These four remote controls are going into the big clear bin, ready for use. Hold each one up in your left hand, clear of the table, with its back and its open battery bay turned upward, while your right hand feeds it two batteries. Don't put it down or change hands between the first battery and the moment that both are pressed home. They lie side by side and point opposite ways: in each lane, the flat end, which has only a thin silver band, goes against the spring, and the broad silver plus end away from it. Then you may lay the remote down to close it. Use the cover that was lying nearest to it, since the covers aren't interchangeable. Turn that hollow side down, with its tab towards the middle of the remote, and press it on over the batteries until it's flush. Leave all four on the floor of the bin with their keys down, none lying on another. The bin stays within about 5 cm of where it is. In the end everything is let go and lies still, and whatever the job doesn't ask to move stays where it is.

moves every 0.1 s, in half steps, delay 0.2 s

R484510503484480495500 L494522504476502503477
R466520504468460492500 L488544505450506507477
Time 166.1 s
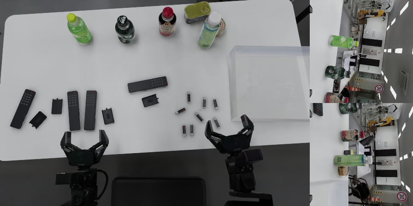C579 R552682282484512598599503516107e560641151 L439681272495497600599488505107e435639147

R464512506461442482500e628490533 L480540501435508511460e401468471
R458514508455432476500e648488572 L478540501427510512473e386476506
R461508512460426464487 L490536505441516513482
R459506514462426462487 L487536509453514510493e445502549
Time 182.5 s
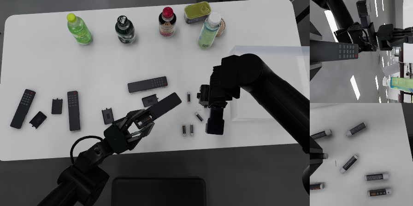C579 R542701293501600498401501514010e577603240 L492657274578467554443500582038e411638186

R472364509488548507491
R458366502487552509491
R446370495487552511491e531490488
R417400478489548511491e513504491
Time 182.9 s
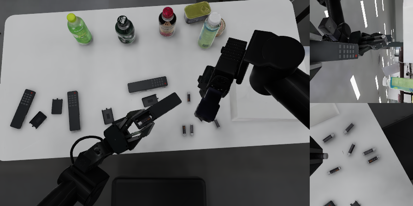C579 R536673294495599488412501547010e588597238 L492657274578467554443500582038e411638186

R390430464491548514491
R378460450491538514491
R377474448493530512491
R396484455496514506491
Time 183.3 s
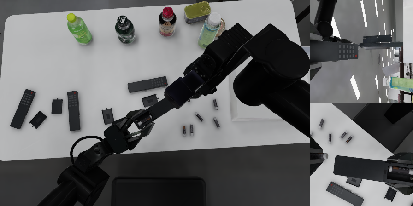C579 R519655290482597484436501577010e590597237 L492657274578467554443500582038e411638186

R414486463
R455494482
R484496493e496488508
Re504488504
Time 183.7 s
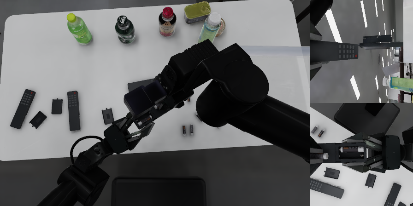C579 R500652282477596483444501583010e582600239 L492657274578467554443500582038e411638186

R504498504
hold
hold
hold
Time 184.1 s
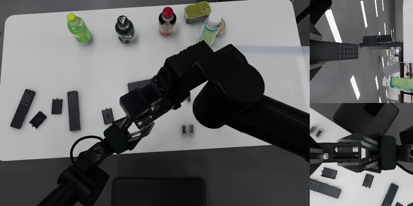C579 R499651281477596483444500583010e582599240 L492657274578467554443500582038e411638186

hold
R481494487
R461490474
R452488467
R455490472
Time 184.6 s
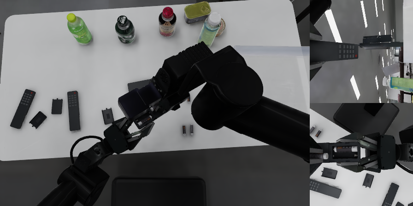C579 R497651280477596484444501583010e581599241 L492657274578467554443500582038e411638186

R467500478
R477510483e488492507
R486516491e494492506
R494512496
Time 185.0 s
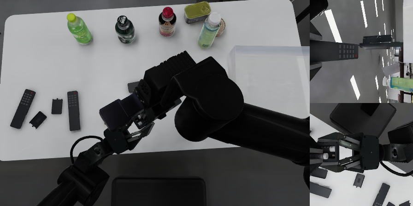C579 R490650275477596484444500583010e576600242 L492657274578467554443500582038e411638186

R496506498
R496502498
R496502498
R496502498
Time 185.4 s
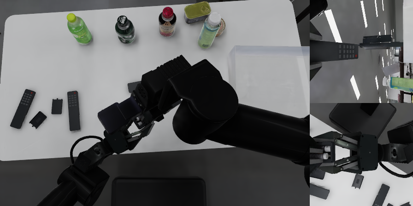C579 R489652274477596484444500583010e576599242 L492657274578467554443500582038e411638186

R496502498
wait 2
R500500500502500500514
R500498500502500500508
R504484500500500500505
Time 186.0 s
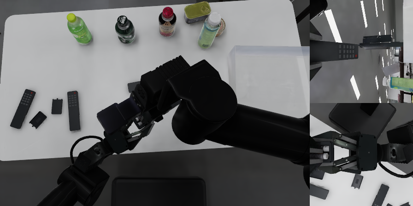C579 R488652274477596484444500583011e576599242 L492657274578467554443500582038e411638186

R508472504
R506474504502500500483
R504486502502500500483
R502504498500500500492
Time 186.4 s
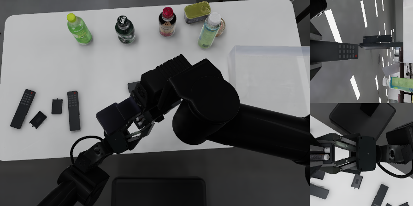C579 R489650274477596484443500582013e576598243 L492657274578467554443500582038e411638186

R500514498
R500520500e502496500
R502518500e502496502
R506512504
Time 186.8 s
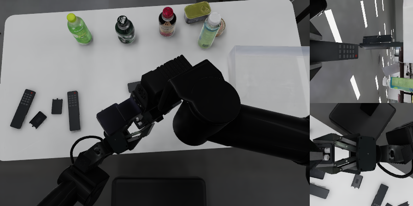C579 R489651273477596484444500583000e576598243 L492657274578467554443500582038e411638186

R506512504
R504508502
R504504500
hold
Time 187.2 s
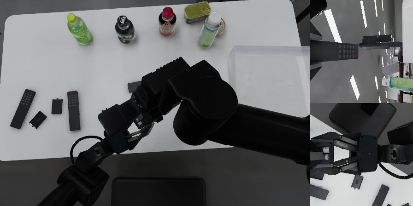C579 R489653274477596484443500582000e577598243 L492657274578467554443500582038e411638186

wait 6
R512484503500500498514
R522468507500500498510
R531474520502500500528
R535486528502500502522 L498506500
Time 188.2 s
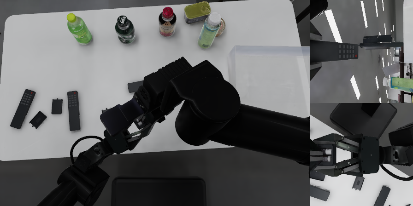C579 R491652274478596484443501582006e578598242 L492656274578467554443500582038e411638186

R536502530500502502535 L498504500
R536508530500502500524 L498504500
R521522519500502500516
R506532508502502502506
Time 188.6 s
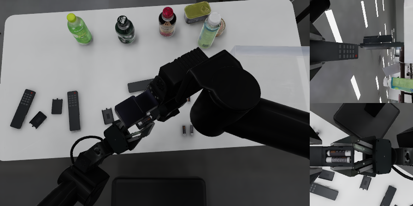C579 R498651278478596484443501582043e582596241 L492656274578467554443500582038e411638186

R496532498
R494526496
R494512500500498500466
R494500500500498500466
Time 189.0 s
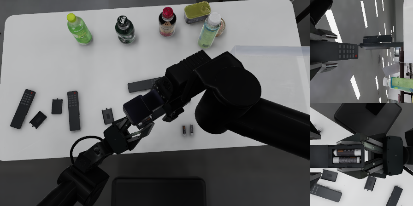C579 R500658280477596485444500583054e583598240 L492657274578467554443500582038e411638186

R494494502500500500478
R496494500500500500483
R496494500500500500483
R496494500500500500483
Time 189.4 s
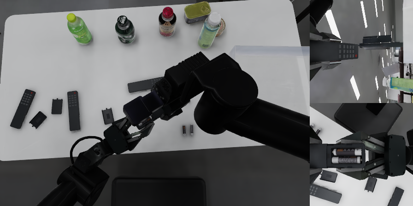C579 R500659279477596485444500583038e583599240 L492657274578467554443500582038e411638186

R496494500
R496496500
R496496500
R496498500
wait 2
L502502500500500500519
L502502500500500500519
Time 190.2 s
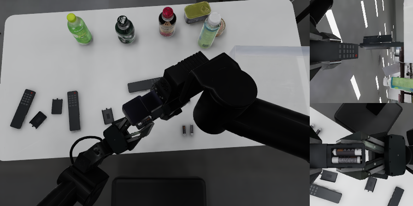C579 R500659280478596485444500583038e583599240 L492656274578467554443500582038e411638186

L502500500500500500515
R504500504 L502498498500500500505
R504500504
R504500504
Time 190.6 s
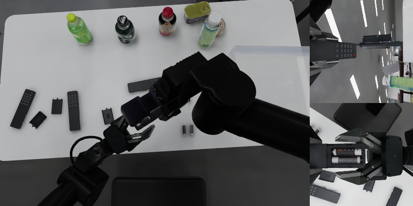C579 R499659279477596484443500582038e582599240 L492657274577467554443500582055e411638186

R504500502
hold
L481500487490500497500
L459498474478498493500
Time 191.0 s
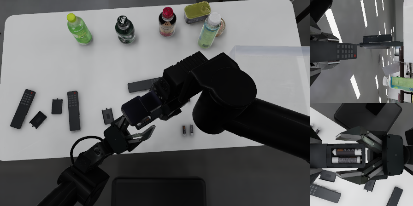C579 R499659279477596484444500583038e582599240 L492657274577467554443500582056e410637185

L452506469455496484500
L453512472437494475500
L455516476430490464500
L453522484426486458500
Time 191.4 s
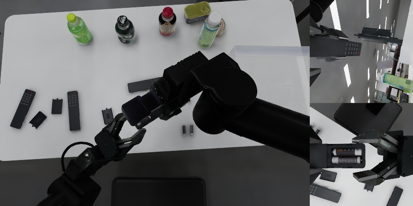C579 R499659280477596485444500583038e583599240 L484656271573474563442525577056e401632179

L463524486428484452500
L464522492432480450500
L470522498437476447500
L472522503441472443500
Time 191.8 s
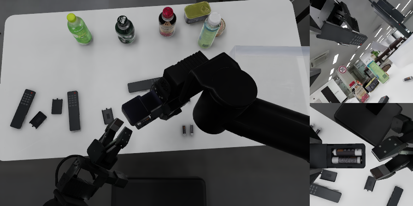C579 R499659280477596485444500583038e583599240 L474661269558491581452577542056e392626171

L476524503447468439500e522512455
L478524503449466437500e533518452
L478528503453462435500
L480526503457460436500
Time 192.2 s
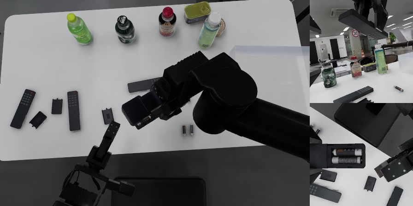C579 R499659279477596485444500583038e583599240 L467666271538508592488599496056e393626164

L482528503463456432500
L482528505467452432500
L482530503469450432500
L484530503474448431500
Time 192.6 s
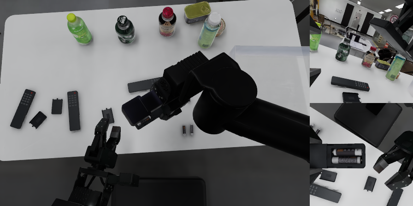C579 R499659279477596484444500583038e583599240 L463673272517524596541586471056e405631155

R506534498502502496490 L484534503480446431500
R510568497506502492490 L484536503481444433500
R516604491509504484490 L484542501483442433500
R519620489511506479490 L484542503487440435500e594510499
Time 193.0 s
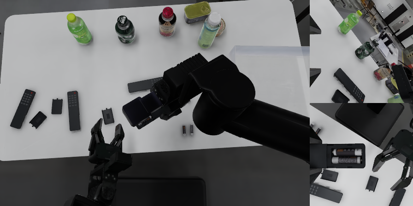C579 R500663280479597487444499583038e582600240 L459680273497538592586548482056e425637147

R517626487511506477490 L486542501491446445500e563508511
R515626487511506477490 L486534507496456456500
R511618487509506482490 L484548507499476476500
R507610488505504486490 L480562509498492494500e470512529
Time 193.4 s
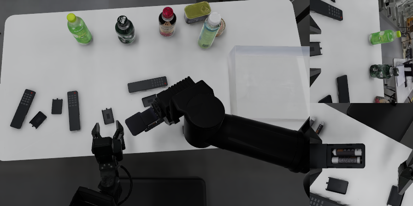C579 R504686280493600497448499586038e577607238 L456688273481551584598507518056e441639146

R502584494502502492490 L490542505e457510526
R498562494e475532481 L496508508
R498542498e485524485 L504496504
R496532496 Le465502512
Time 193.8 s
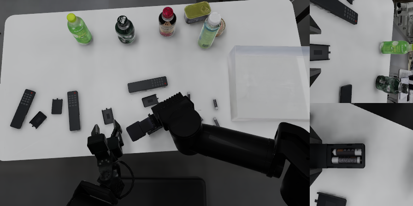C579 R506707278502600501450500587038e569615235 L453697274478553582597500526056e438640150

R494514500 Le465502512
R494504500 L502498504
R494500500
R496500500
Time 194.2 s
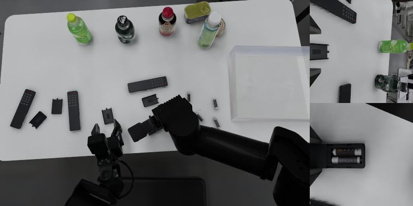C579 R506711278502600501450500587038e567617233 L453697274478553582597500525056e435641152

R496500500
R496500500
R496500500
hold
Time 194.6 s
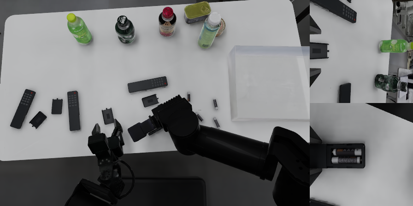C579 R506711278502600501450500587038e567617233 L453697274479553582597500525056e435641152

hold
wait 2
L495526512
L493552522
R500500500500500500514 L493552522e480510545
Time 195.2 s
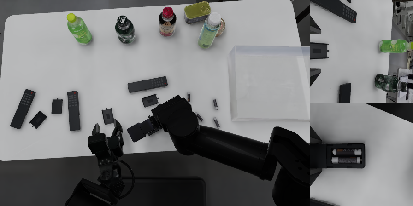C579 R506711278501600501450500587038e567617233 L453698274479553582597500525056e434641153

R500500500500500500511 L493540522e472508545
R500494500500500500516 L495526518
R500488500500500500509 L497518512
R502474500500500500506 L502508506502502500466e477500521
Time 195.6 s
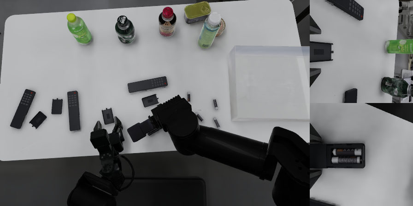C579 R505711278501600501450500587048e567617233 L452707278478553582597500526056e431642160

R506462504 L504502504502502500466e469498520
R506474506 L500500502500502502477
R506490506 L500502500498500500486
R508498502 L500502498500500500486
